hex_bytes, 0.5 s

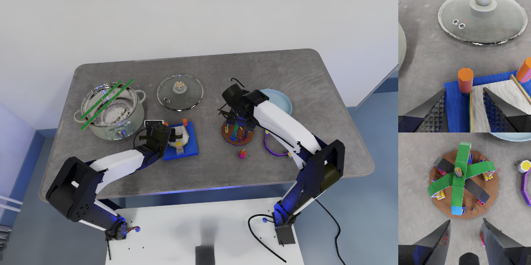R 144 736 460, 10 94 32, 93 3 -37, 31. L -165 799 479, -1 57 82, 100 0 1, 38. Camera 891, -2 87 50, 100 2 0

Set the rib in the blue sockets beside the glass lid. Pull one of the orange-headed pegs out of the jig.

8117437FE7B27E88CCA7D800800800800800800914
